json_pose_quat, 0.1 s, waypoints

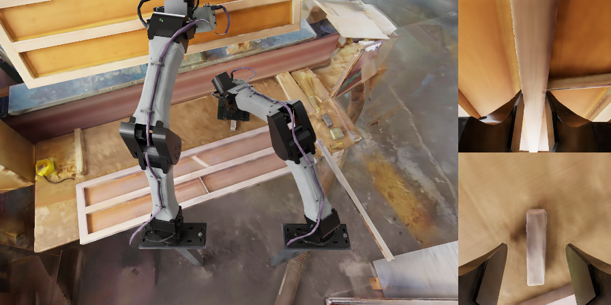R 464 34 23, 51 -6 -86, -9 -100 1, 70. L 517 248 412, 85 30 -44, -42 -14 -90, 24. Camera -157 48 856, 48 0 -88, 1 -100 0
{"right": {"position": [0.464, 0.034, 0.023], "rotation": [0.019, 0.963, -0.041, 0.266], "gripper": 0.070}, "left": {"position": [0.517, 0.248, 0.412], "rotation": [0.436, -0.690, 0.493, -0.301], "gripper": 0.024}}

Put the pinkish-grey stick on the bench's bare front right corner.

{"right": {"position": [0.465, 0.034, 0.024], "rotation": [0.012, 0.961, -0.039, 0.273]}, "left": {"position": [0.518, 0.248, 0.411], "rotation": [0.436, -0.690, 0.492, -0.302], "gripper": 0.000}}
